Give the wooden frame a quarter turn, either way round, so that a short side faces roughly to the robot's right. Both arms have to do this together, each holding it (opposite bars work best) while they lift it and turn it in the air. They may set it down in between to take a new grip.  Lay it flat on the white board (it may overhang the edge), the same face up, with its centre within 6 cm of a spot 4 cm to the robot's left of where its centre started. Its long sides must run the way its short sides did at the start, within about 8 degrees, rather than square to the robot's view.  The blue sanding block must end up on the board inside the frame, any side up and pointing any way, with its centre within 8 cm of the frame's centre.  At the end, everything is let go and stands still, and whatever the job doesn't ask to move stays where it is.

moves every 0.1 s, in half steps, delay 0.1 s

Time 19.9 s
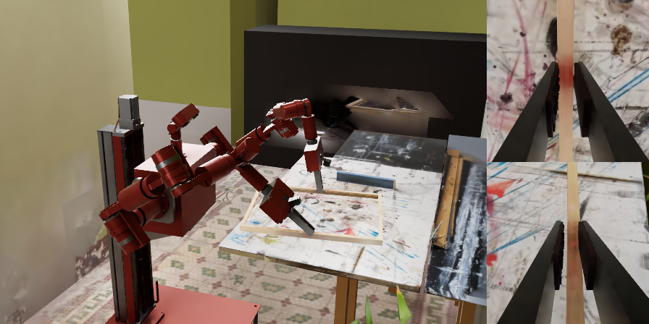C520 R554691612573567488483501401011e461634566 L568693695520598496482500402012e532639757 E505545

R523500501500486500490 L481500507498486500490
R525500502500482500490 L477500506500482500490
R525500502500484500490 L481500505500484500490
R523500503500486500490 L481500505500486500490
R526500504500484500490 L478498503500484500490
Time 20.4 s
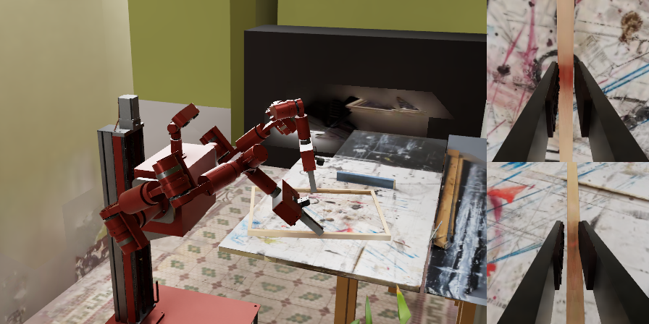C520 R561691613574567498497500400011e462639562 L562693696520598499496499400012e531637758 E505545

R524502504500486500490 L480500503500486500490
R524502504500486500490 L480500503500486500490
R524500506500482500490 L478500501500484500490
R522500505502484500490 L480500501500486498490
R522500507500486500490 L481500498500486498490
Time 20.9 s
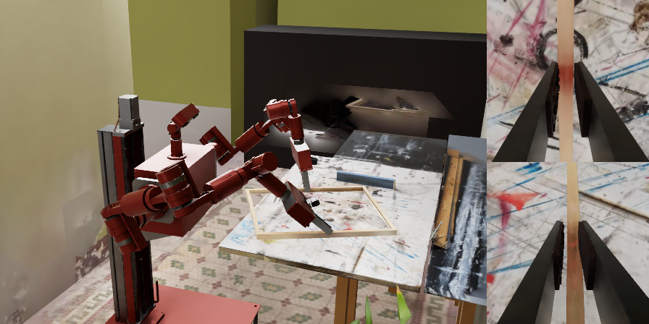C520 R567691614574567509512500401011e464644559 L556693697520598502511499401012e529634758 E505545

R525500508500484500490 L479500499500484500490
R522502507502486500490 L482500500500486500490
R523502509500486500490 L479500499500486500490
R526500512500484500490 L479500497500484500490
R521500511500486500490 L481500497500486500490
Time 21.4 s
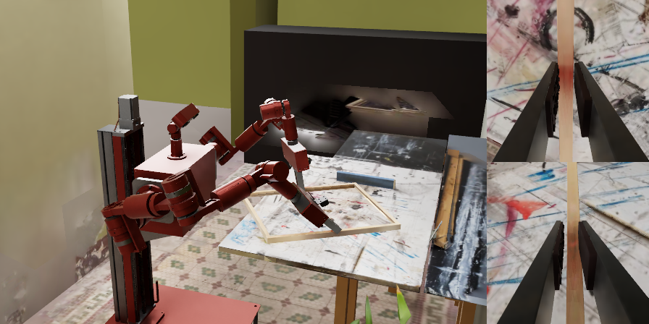C520 R574691616572567520526500404011e467650559 L551692697520598504525499403012e527633757 E505545

R519504510500488500490 L483504496500488500490
R519506510502488500490 L483506496498488500490
R519506510502488500490 L483506496498488500490
R512504505500492500490 L489504498500492500490
R510508506500494500490 L491506498500494500490
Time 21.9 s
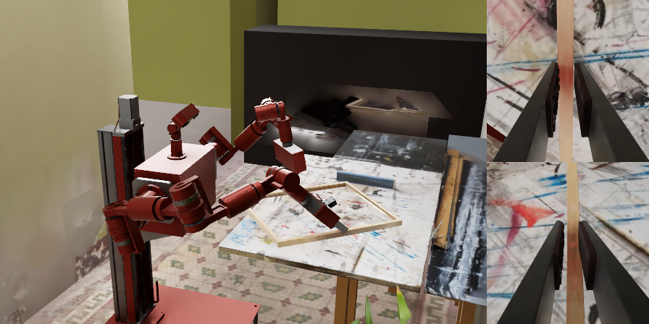C520 R578692619569567527536500407011e471655560 L547694696519598507536499407012e525632755 E505545

R512510505500494500490 L491510496500494500490
R510510506500494500490 L491510496500492500490
R510508506500494500490 L491510496500494500490
R510508506500494500490 L493508498500494500490
R505504503 L496504499
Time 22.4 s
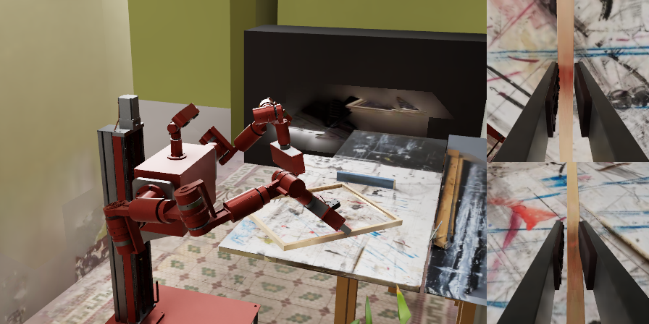C520 R581694620568567531542500409011e473657561 L545696695519598508541499409012e525632754 E505545

R503506503502498500490 L498506499
R505508503 L497508497500498500490
R504508501500498500490 L495508497
R504506501 L496508499500498500490
R505506503500498500490 L498508499
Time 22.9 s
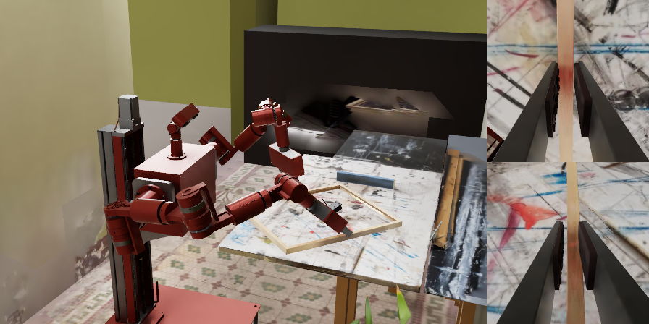C520 R581696621567567533544500410011e474659561 L544698695519598508544499410012e524632754 E505545

R503506503 L498508499498498500490
R502504501500498500490 L498504499
R502504500 L500504498
R500506500 L500508498
R500508500 L500508498
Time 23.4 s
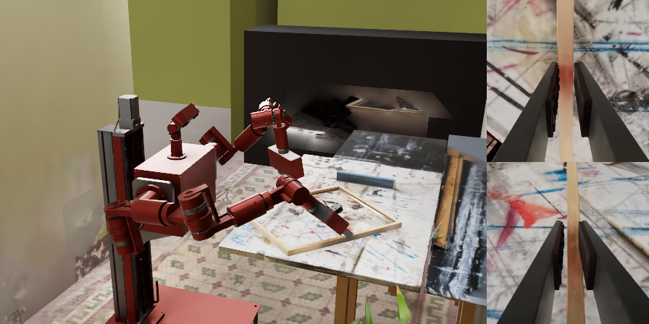C520 R582698621566567533545500411011e475660561 L544699695519598508545499411012e525632754 E505545

R502508500 L500508500
R502504500 L500506500
R500504500 L500506498
R500506500 L500508498
L500504500
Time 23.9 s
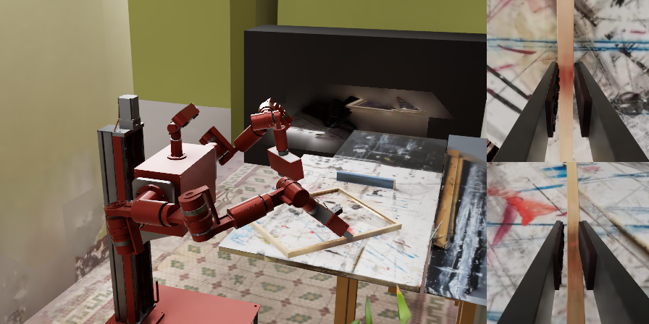C520 R582699621566567534545500411011e475661561 L544701695519598508545499411012e525633754 E505545

hold
hold
hold
R500500500500500500527 L500500498500500500527
R500500500500500500527 L500500498500500500527
R500500500500500500516 L498502500500500500516
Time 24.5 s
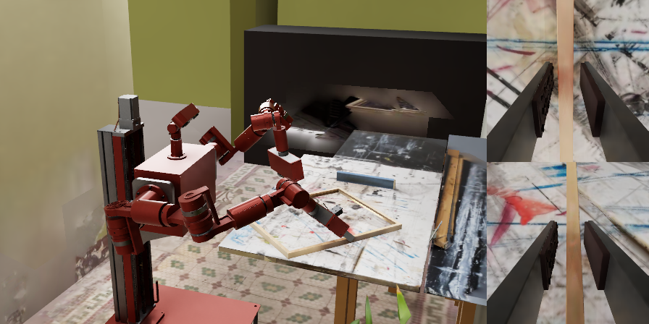C520 R582699621566567533545500411038e475661561 L544701695519598508544499410038e525633754 E505545

hold
hold
hold
R495486497 L500486498
R490472494 L498472499
R480450493500504500528 L500452498500502500528
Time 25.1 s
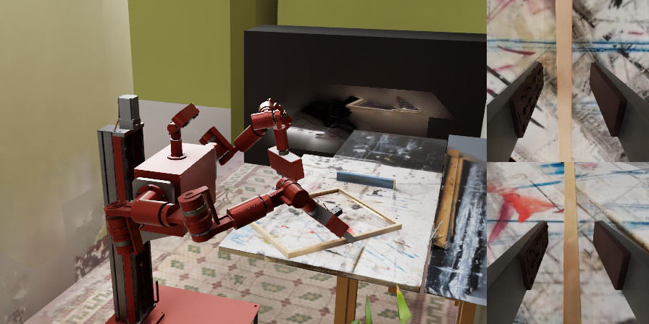C520 R581697620566567533545500411038e473658560 L544698695519598508545499411038e524632753 E505545

R469432491502506500528 L501434496500506500528
R456428498500520498513 L527430491502520500513
R446430507500532500500 L551432488502532500500
R461446508498522499500 L531462492500518500500
R474472504498512499500 L506494499
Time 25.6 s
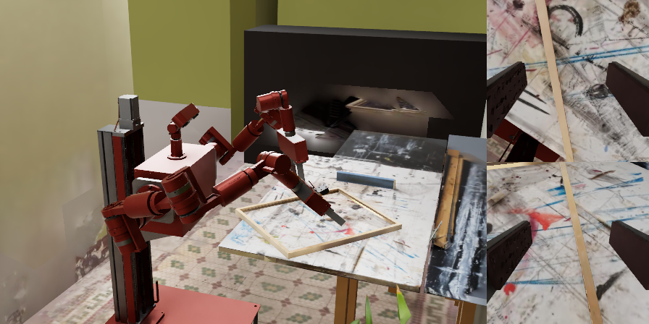C520 R570680620572566521528501404066e467646560 L550682693520598505529499404066e520631749 E505545

R478484503500510500500
R478484503500508500500
R478484503498508499500
R479484505498510499500
R479484505500508500500
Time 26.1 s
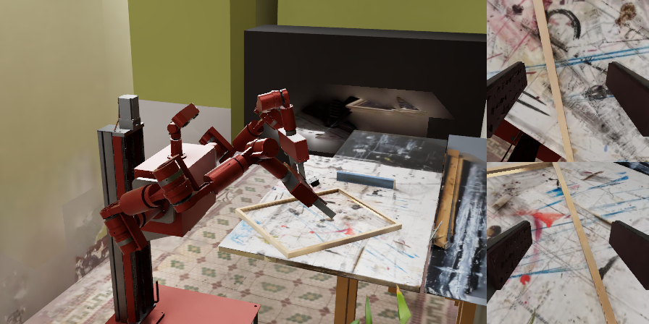C520 R564676621573567514519500402066e463640562 L550682693520598505529499404066e520631748 E505545

R481486505500508500500
R490492502
R490492502500504500500
R486490501500506500500
R484490504500506500500
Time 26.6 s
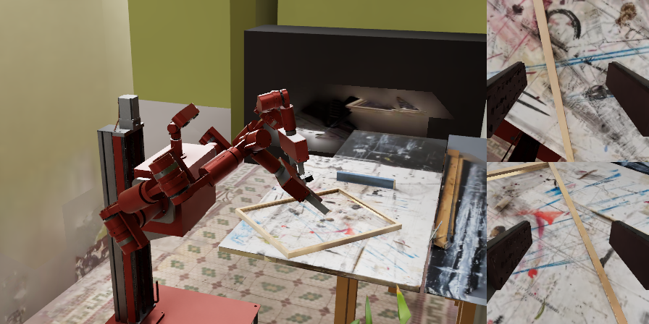C520 R560673622574567510513501401066e461636564 L550682693520598505529499404066e520631748 E505545

R486490503
R488492503498504500500
R490494502500506500500
R490494502
R490494502500504500500
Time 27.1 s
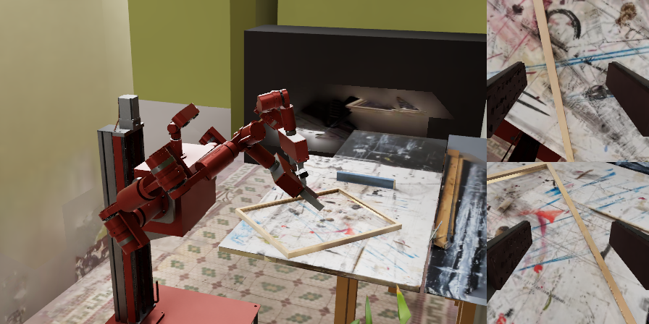C520 R557671623574567507509501400066e459633566 L550682693520598505529499404066e520631748 E505545

R492494502
R494494501498502500500
R494496501500504500500
R494496501
R494496501
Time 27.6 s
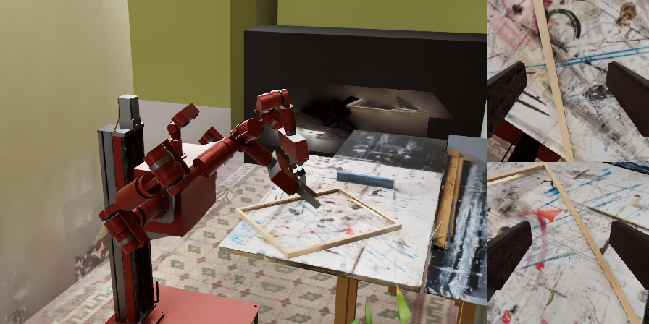C520 R556670623574567505506501400066e458631567 L550682693520598505529499404066e520631748 E505545

R492496502498502500500
R492496502498504500500
R494496501
R494496501500502500500
R494496501500504500500
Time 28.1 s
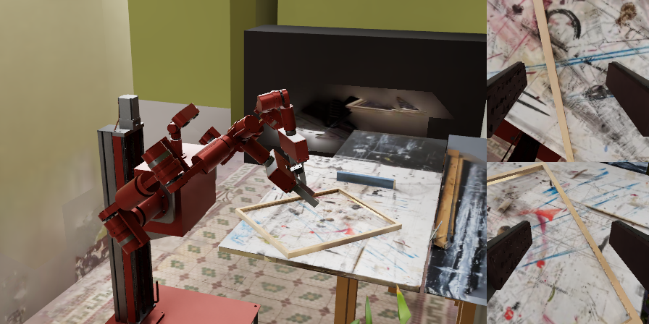C520 R554669623574567502503500400066e458630568 L550682693520598505529499404066e520631748 E505545

R492494502
R494496501
hold
Le494492501
Le494492501
